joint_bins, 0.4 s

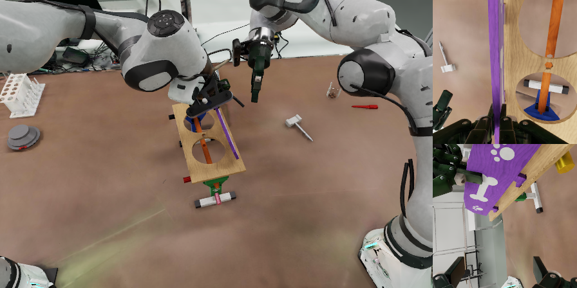R joints 16 53 4 -55 37 53 -49, 447 -188 255, -89 23 -40, 39 -8 -92, 88. L joints -11 21 -49 -109 35 143 88, 410 -55 270, 30 -28 -91, -17 93 -34, 9. Camera -202 3 857, 62 -6 -79, -10 -99 0

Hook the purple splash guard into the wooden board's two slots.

128 128 128 128 128 128 128 254 125 131 128 133 128 118 130 0
